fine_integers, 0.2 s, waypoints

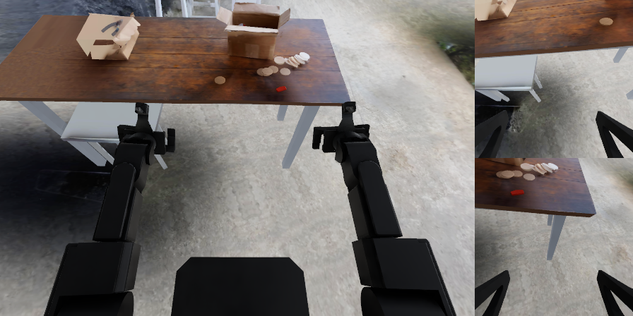R 609 -275 124, 83 -10 -55, -3 -99 13, 99. L 602 272 123, 83 9 -55, 2 -99 -14, 99. Base. Camera 218 23 641, 49 -1 -87, 0 -100 1
60881,-27480,12410,26586,526,14154,9907,60164,27228,12318,-26552,808,-14094,9893,0,0,0

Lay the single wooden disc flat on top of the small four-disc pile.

60879,-27471,12406,26585,529,14147,9907,60164,27225,12316,-26546,815,-14086,9893,963,-190,0
